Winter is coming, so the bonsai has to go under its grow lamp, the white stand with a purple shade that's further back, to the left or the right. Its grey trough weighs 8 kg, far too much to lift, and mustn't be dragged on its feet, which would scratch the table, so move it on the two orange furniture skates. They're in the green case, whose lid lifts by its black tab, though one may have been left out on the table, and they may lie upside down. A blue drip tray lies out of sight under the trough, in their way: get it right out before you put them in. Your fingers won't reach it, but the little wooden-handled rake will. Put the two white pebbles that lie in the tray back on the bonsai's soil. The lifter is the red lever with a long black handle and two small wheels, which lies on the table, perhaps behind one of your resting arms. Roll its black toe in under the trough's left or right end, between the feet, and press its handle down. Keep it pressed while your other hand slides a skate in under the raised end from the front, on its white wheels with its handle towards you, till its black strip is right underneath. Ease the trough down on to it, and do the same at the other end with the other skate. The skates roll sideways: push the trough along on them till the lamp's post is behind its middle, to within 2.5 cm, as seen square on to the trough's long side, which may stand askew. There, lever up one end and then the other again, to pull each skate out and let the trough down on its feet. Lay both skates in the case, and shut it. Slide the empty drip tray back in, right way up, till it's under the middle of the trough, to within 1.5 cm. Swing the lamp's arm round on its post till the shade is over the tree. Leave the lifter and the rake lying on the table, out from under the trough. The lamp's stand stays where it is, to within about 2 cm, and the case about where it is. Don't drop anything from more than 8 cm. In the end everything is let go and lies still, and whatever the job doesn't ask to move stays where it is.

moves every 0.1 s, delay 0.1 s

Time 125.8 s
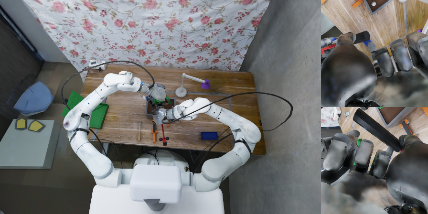C563 R498765368505596529600494502019e603725326 L495752383497600506596501529034e393719341

L499506500500501500464
L500503500500501500464
L500502501500500501486
L499502501500500501486
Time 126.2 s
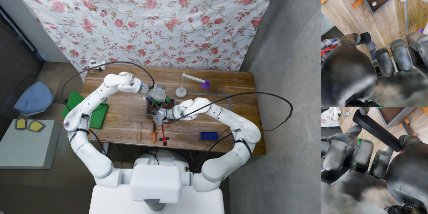C563 R498765368505596529600494502019e603725326 L495753383497600506596501528017e393720341

L499502501500500501486
L499502501
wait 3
R500500500500499501526
R500500500500499501526
R501499500500500500517
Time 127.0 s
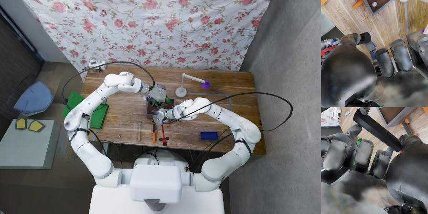C563 R498765368505596529600494502028e603725326 L495754383496600506596502528017e393720341

L502497499
L502497499
L502497500
L501498500
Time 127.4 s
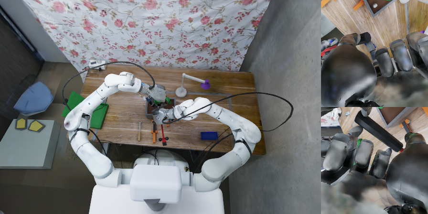C563 R499765368505595529600494502038e603724326 L495754383496600506596502528017e393720341

R499489496
R499477492
R499469493
R499468494
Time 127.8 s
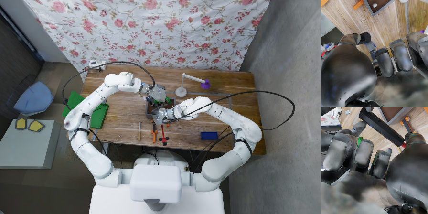C563 R498760366505596528600494503038e603722327 L495754383496600506596502528017e393720341

R499480498
R500492501
hold
hold
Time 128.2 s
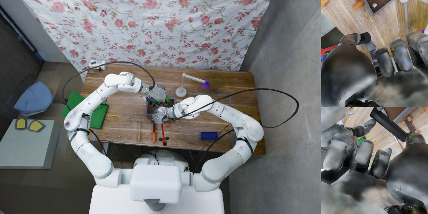C563 R498753365505596529600494502038e603718328 L495754383496600506596502528017e392720341

hold
R489506493 L489505508500495499490
R479513486500500501500 L477510516501491499490
R473519479500498502500 L468516520500488500490
R484513486 L479512511499493501490
R484516488 L479511511499494501490
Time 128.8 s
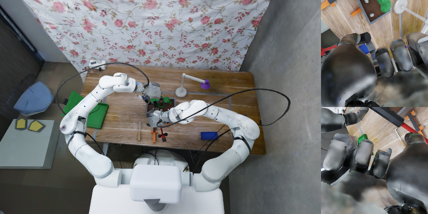C563 R491758361503595530600496503038e600721330 L488757390497600507592500538017e388721337

R480521491 L475513515500492501490
R476527485 L468516520499489501490
R485518489 L479511512499493501490
R487520492499500499496 L479511512499493501490
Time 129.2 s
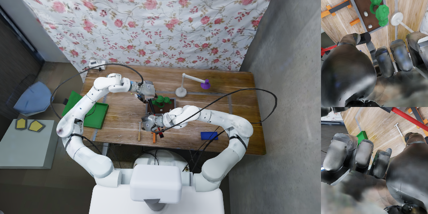C563 R483765358503595530600496503038e595727333 L479760396495600506588501548017e384722333

R485525496 L475513515499491501490
R481532491 L468517519498489501490
R488521492 L479512511498493501490
R490522494498500499500 L479511511499493501490
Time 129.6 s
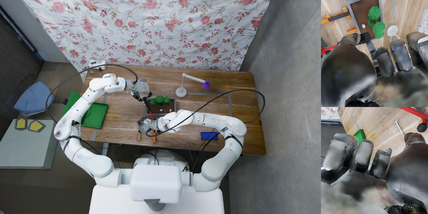C563 R477774357504595531600495502037e591733335 L470764402494600504582503557017e382723330

R488528499499501498500 L474513514499492501490
R486535496 L467517518498489502490
R491523495 L478512511498493501490
R493523496499501499500 L480512509498493501490
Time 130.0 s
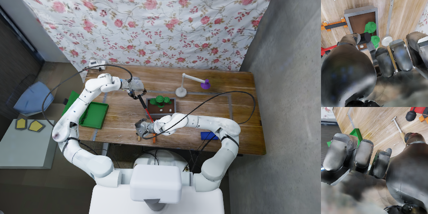C563 R474783357506595531600493501037e586738336 L462768408492600503576504565017e380723328

R491529501501502498500 L474514513498491501490
R491537498 L467518516498489502490
R494524496 L478513509499493502490
R496524497499501499495e493518494 L480513508499493501490
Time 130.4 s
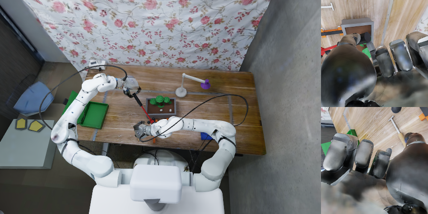C563 R471793358509594532600491499037e583745336 L453772413491600500567506574017e379724327

R496530501500502498495e492521492 L475514512498491501490
R497538499499502498500 L466518514497488502490
R498525497 L478513508498492502490
R502524497499501499500 L478514506499493501490
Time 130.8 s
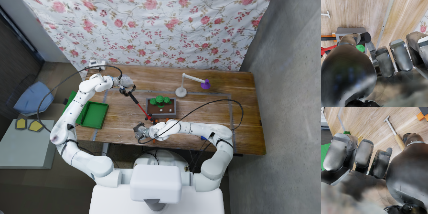C563 R469805359512594532599489497032e580752333 L443776419490599497557508582017e378725325

R505528501 L473516509499491501490
R508537500500502500500 L465520512498488502490e499509496
R507525499 L478514506498492502490e500508498
R512523495499501501500 L480514504498492501490
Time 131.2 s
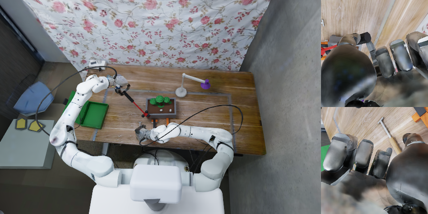C563 R471815360512593533599489495032e582756329 L433781424489599495546510588017e377726323

R518524498501502503500 L475517506499490501490
R525530497501502502500 L467521508499488501490
R525531492501501503500 L466524505500487501490
R524530490501501503500 L467525502501486502490
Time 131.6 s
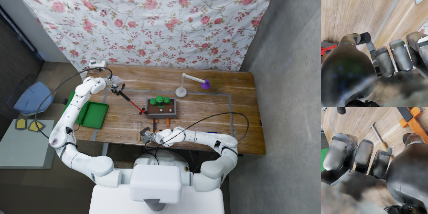C563 R478824361509593537599493493032e590759321 L424786428489599493532510594017e375728321

R522528488500502503500 L471525498500488502490
R512516491 L476526494501488501490
R505507494 L478526493503488501490
R499500498 L481526490503490502490
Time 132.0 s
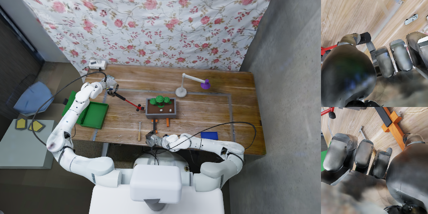C563 R485832358507592537600496491032e597761312 L413794430490599495513506599017e373729315

L488518491501495501490e497509487
L497517491500498501490e499511491
L501516494501497500490
L504518493
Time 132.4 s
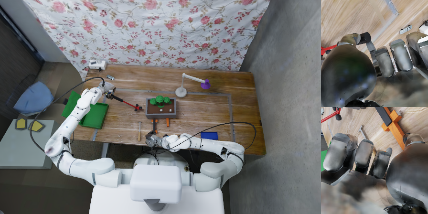C563 R484832357507593537600496491032e597761312 L409800428489599498505503600017e371732310

L503515493500498500490
L500512495
L501511495501499501490
L501511496
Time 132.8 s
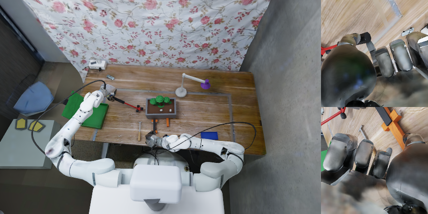C563 R484832357507593537600496491032e597761312 L410804427490599499502501600017e370734309

L502511495500499501490
L501510495e501510495
L501507496e501509496
L502506497
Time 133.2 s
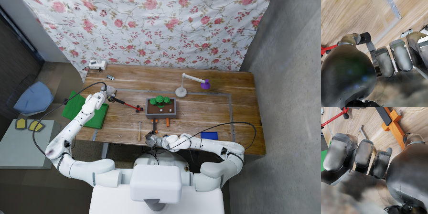C563 R484832357507593537600496491032e597761312 L410806426489599500501500600017e370735307

L500504497
L499503498
L499502498
L500503498
L500502499
